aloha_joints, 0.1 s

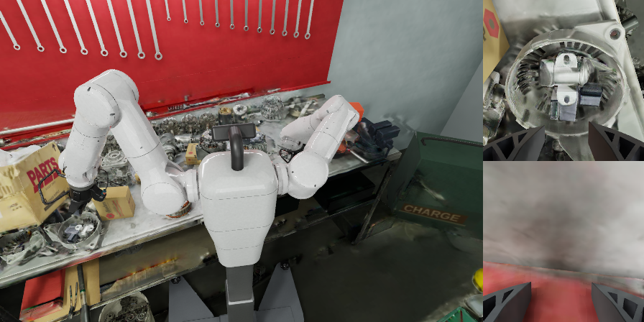R joints 24 -49 -68 -91 -21 6 44, 522 -403 36, 42 -41 -81, 55 82 -13, 41. L joints 96 76 -26 -130 -16 -11 -8, 146 559 171, 9 36 -93, -99 17 -3, 39. Camera -577 62 958, 76 -10 -65, -13 -99 0
[1.669, 1.322, -0.461, -2.271, -0.271, -0.195, -0.133, 0.49, 0.422, -0.861, -1.186, -1.590, -0.372, 0.109, 0.765, 0.51]

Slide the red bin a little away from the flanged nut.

[1.669, 1.322, -0.461, -2.271, -0.271, -0.195, -0.133, 0.51, 0.453, -0.849, -1.195, -1.626, -0.376, 0.120, 0.784, 0.50]
